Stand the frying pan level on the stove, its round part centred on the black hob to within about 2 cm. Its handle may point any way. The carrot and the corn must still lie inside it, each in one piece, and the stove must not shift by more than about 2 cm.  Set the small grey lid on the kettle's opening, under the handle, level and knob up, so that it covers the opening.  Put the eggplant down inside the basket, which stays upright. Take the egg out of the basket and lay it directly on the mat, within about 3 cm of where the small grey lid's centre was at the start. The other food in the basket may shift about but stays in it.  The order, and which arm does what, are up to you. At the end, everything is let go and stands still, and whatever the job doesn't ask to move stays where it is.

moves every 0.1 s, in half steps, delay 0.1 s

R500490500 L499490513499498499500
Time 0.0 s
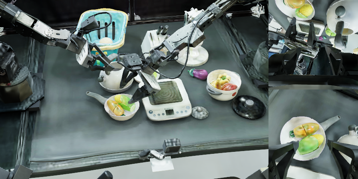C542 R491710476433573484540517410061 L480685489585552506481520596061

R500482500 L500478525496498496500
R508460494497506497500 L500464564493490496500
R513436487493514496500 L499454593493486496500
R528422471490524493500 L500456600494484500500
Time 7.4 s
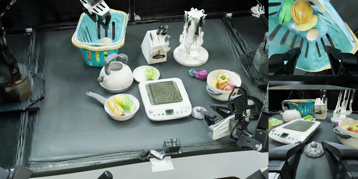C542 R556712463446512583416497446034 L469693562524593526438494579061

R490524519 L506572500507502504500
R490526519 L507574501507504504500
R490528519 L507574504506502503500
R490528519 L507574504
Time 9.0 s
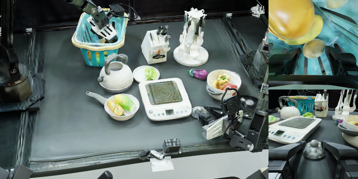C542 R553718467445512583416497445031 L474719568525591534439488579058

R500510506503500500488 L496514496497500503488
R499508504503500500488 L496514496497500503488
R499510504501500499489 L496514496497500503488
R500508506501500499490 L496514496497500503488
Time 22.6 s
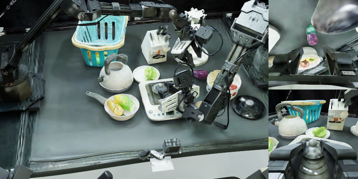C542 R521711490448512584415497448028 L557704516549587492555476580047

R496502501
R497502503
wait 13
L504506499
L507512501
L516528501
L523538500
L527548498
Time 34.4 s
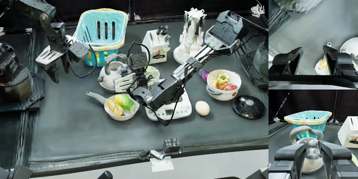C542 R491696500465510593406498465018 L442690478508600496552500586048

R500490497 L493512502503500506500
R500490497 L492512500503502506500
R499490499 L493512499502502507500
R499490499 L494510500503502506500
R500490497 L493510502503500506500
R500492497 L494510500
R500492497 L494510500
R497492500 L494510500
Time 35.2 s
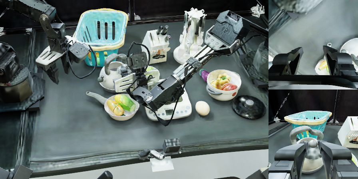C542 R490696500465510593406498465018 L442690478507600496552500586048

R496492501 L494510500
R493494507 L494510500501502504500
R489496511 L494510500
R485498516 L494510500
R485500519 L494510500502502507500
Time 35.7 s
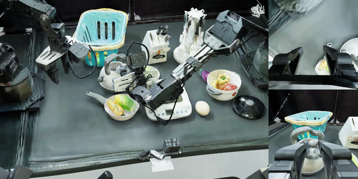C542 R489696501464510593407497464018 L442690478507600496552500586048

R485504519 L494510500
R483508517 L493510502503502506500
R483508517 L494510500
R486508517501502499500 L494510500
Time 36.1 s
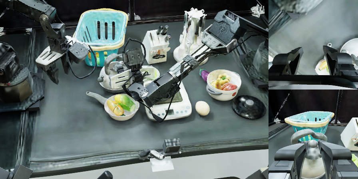C542 R487696504464510593407496465018 L442691478507600496552500586049

R486510517 L494510500
R485508516 L494510500
R486508517 L494510500
R486508517 L494510500
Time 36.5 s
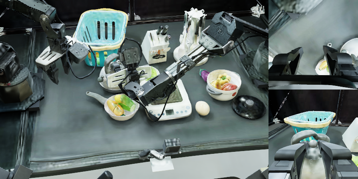C542 R484697506465510593406497465018 L442691478507600496552500585049

R486508517 L494508500
R483506517 L494508500
R485510516 L494510500
R489512517 L494510500
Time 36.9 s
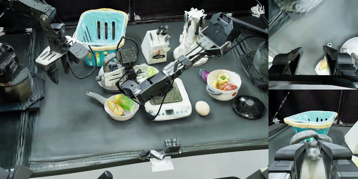C542 R482698509465510593406497465018 L442691478507600496552500585049

R493516516 L494510500
R497520511 L494510500
R499518510 L494508500
R502514507 L494508500
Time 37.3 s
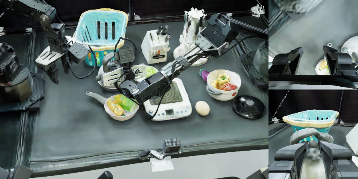C542 R481699511465510593406498465018 L442691478507600496552500585049

R501510504 L494510500
R501510504 L494508500
R503510503 L494508500
R501510504 L497508500
R503510503 L496508501
R503510503 L496508501
R503510506 L497508500
R501510504 L494508500
R501510504 L496506501
R503510503 L496508501
R503510503 L496506499
R503510506 L494506500
R503510503 L496508501
R503510506 L496506501
R503508503 L497506500
R503510506 L494506500
R503510503 L496506501
R503510506 L496506501
R503510503 L496508501
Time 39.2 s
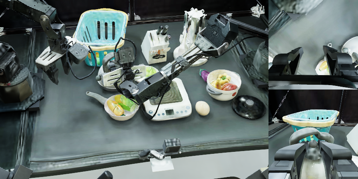C542 R481700511465509593406497465018 L442691478507600496552500585049

R503510503 L496508501
R503508503 L496506501
R503508503 L497506500
R503508503 L497508500
R503510503 L496506501
R503510503 L497506500
R503508503 L496506501
R503508503 L497506500
R501510504 L496506499
R500508506 L496506501
R500508508 L496506501
R500508508 L496506499
R499510510 L497506500
R499510513 L496506501
R499512513 L496508501
R500512511 L496506501
R500512508 L496506501
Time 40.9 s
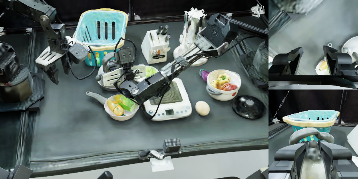C542 R480700511464509593407497465018 L442691478507600496552500585049

R499514510 L496506501
R499512510 L497506500
R500512508 L496506501
R502512510 L497506500
R502512510 L497506500
R502514510 L497506500
R500512508 L497506500
R500512511 L497506500
R502512510 L497506500
R500512508 L496506499
R502512510 L497504500
R502514510 L497506500
R500512508 L497506500
R502512510 L497506500
R502514510 L497504500
R500512508 L497506500
R502512510 L497504500
R502512510 L497504500
R502512510 L497504500
R502512510 L497504500
R502514510
R502512510
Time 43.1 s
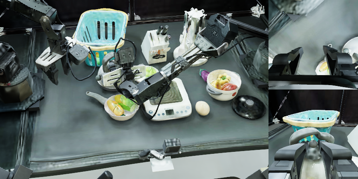C542 R480700511464508593407497464018 L442692478505600497552500585049

R502512510
R502512510
R500514508
R500510508
R502514510
R502510510
R502512510
R500512508
R500512508
R500512508
R502512510
R502512510
R500512514
R500512514
R500512514
R500514517
R500512517
R502510518
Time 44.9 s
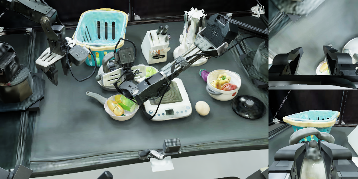C542 R480700512464508593407497464018 L441692478505600497553500585049

R502512518
R500512517
R500510517
R502512516
R502512516
R502512516
R503510517
R502512516
R500510517
R502510516
R500510517
R503512517
R503512517
R502510516
R502508516
R502506516
R502502516
R502498518
R502498518
R502496518
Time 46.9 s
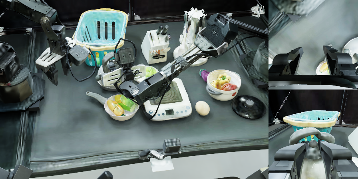C542 R480700512463508593407497464018 L441692478505600497553500585049

R502496518
R502496518
R502496518
R502496518
R502496518
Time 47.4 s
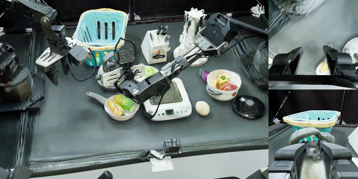C542 R480700512463508593407497463018 L441692478505600497553500585049

R502496518
R500496517
R500494517
R500496517
R502500518
R502500518
R502504513
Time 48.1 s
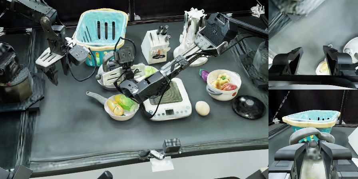C542 R480700513464508593407497464018 L441692478505600497553500585049

R502506510
R503510508
R500510508
R500510508
R503510508
R502512510
R502508510
R503510508
R503510508
R503510508
R503510508
R502508507
R503510508
R500508508
R500510508
R502510510
R500500503497502500514
R500492497
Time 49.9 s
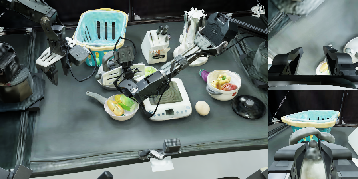C542 R480700514464508593407497464020 L441692478505600497553500585049

R500494497
R499492496500500500492
R500490489500500500490
R503492486500500500493
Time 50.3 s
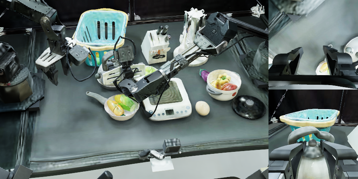C542 R480701514465510593406497465026 L441692478505600497553500585049

R505492477
R509492467
R515490456
R518488447
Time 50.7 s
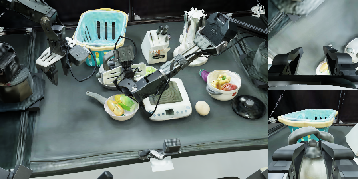C542 R481701514467510594405497467022 L441692478505600497553500585049

R530486437
R540480430500494503500
R567472417500494503500 L514502500499498499500
R588466410499494501500 L528506500496500496500
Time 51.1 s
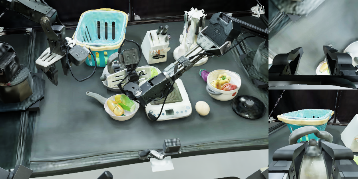C542 R487700509468510594405499468021 L441692478505600497553500585049

R605458412494492500506 L562518502493500490500
R613452423490492499506 L591528504490498485500
R609450439477494495508 L610532507487494479500
R604454450469492489505 L619534507487496476500
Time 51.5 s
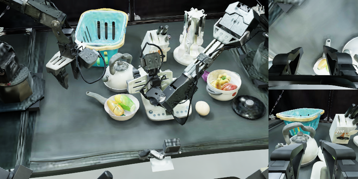C542 R504697497466514593406500466027 L451697478509599493554501584049

R597458460462490485506 L615534505488496478500
R594460466460490484500 L609534505488496480500
R594464472459490482506 L579536504491496486500
R594466474459490479505 L554540508494496489500
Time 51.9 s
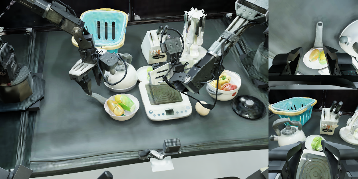C542 R521691493467538586407500464034 L469704478519597486553501585049

R594466483459490479506 L530528504497496492500
R592470489459488479500 L516518504499496496500
R592474497460488481506 L504510504
R592474500460488481505 L500504506
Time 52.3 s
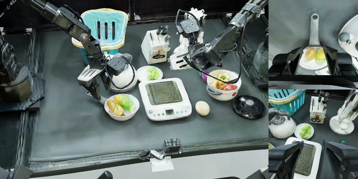C542 R536685493470562572408502460041 L474709478523596485552501585049

R591480507461488479507 L500500506
R589486514460488478500 L497500506
R584498526461490477506 L500498506
R581506534460492478500 L497498506
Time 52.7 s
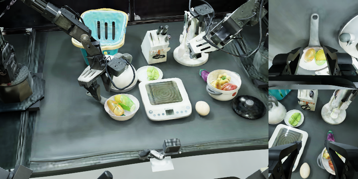C542 R552682496475582552411502454048 L474710478523596485552501585049

R570524537460494478506 L500496506
R563540539460492478500 L500498506
R546560533463492478506 L500498506
R532574528464494479500 L500496506
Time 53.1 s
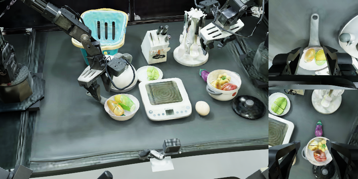C542 R565685504485594529413502451055 L474710478523596485552501585049

R517578517473496485500 L499498507
R509576508481496488500 L500498506
R503558500490496493500 L500496506
R501544499497496494500 L500498506
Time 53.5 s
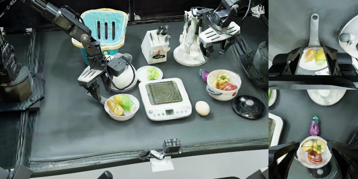C542 R568697508492599514414500449058 L474710478523596485552501585049

R500528494500496494500 L500498506
R501518496501496496500 L500498506
R501512496501496496500 L500496506
R501510496501496496500 L500496506
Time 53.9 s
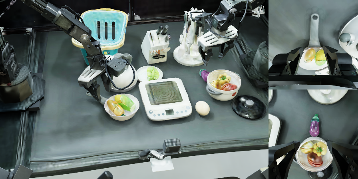C542 R568700508493599512414500450058 L474710478523596485552501585049

R500508494501496496500 L500498506
R500508494501496496500 L500498506
R501510496501496496500 L499498504
R500508494501496496500 L499498504
R500508494501496496500 L500498506
R501508496501496496500 L500496506
R500508494501496496500 L499498504
R500508494501496496500 L500496506
R500508494501496496500 L499498504
R500508494501496496500 L500498506
R498508493 L500498506
R500506494 L500498506
R497502494 L499498504
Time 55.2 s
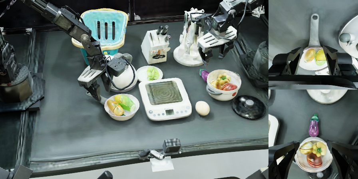C542 R568701508494599513414501450058 L474710478523596485552501585049

R497500494 L500498506
R499502496 L500496506
R497502494 L500496506
R499502496 L499498504
R497500494 L500496503
R497500494 L500496503
R497500494 L499498504
R497500494 L500496503
R497508494 L499502504503500503500
R496516496 L499508504506500506500
R496532501 L499518504509500511500
R499546504501496499500 L503524503512500517500
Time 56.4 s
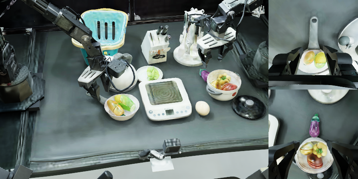C542 R567703508494599513414501449058 L473712479519597487552501585049

R500556506 L506530500512500517500
R499560510500496497500 L507532498510502513500
R500562511 L507528498506502506500
R502560513 L506522497
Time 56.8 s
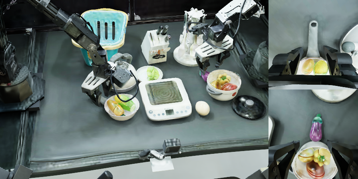C542 R567712508494599512415502447058 L473719480509599493552501586049

R503554511 L508512497
R504548510 L506506497
R503532506
R503522506
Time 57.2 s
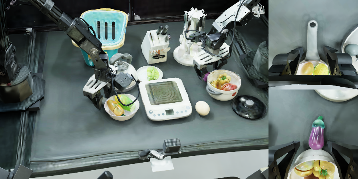C542 R566720509494599512416502446058 L474721480509599494552501586049

R506512506
R506508506
R506504506501504499460 L500496497500500500460
R506504503501504499460 L500496497500500500460
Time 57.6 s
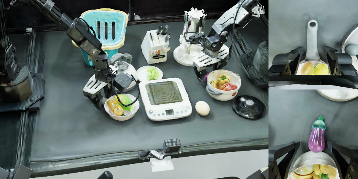C542 R566721510494599512416502446051 L474721480509599494552501585042

R507504504501502499460 L501496499499500499466
R506504503501502499467 L503496500499500499474
R506504503500502500467 L501496501501500499474
R506504503501500499467 L501496501501500499474
